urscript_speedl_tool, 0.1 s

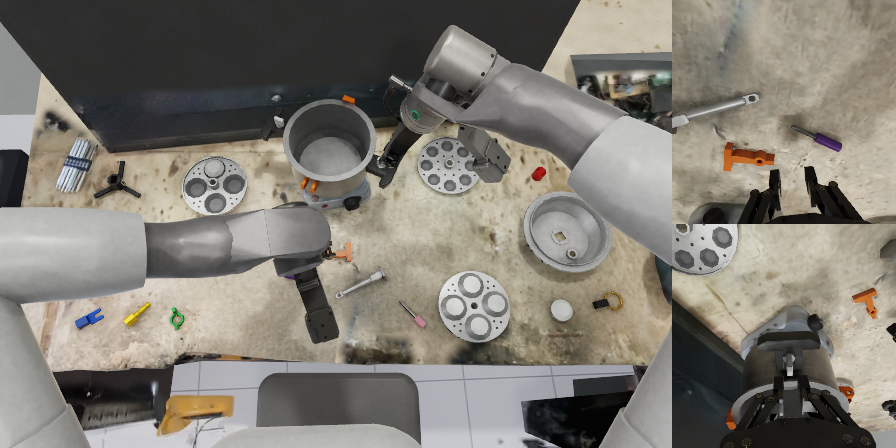R 80 678 364, -23 97 11, -41 0 -91, 14. L -47 801 224, 3 99 16, -96 7 -28, 24. Camera 849, 0 94 34, 100 0 0

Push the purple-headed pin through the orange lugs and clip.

speedl(in_tool([0.000, 0.000, 0.000, 0.00, 0.00, 0.00]), a=5) # right
rq_move(207) # right
speedl(in_tool([0.002, 0.026, -0.001, -0.13, 0.01, -0.67]), a=5) # left
rq_move(177) # left
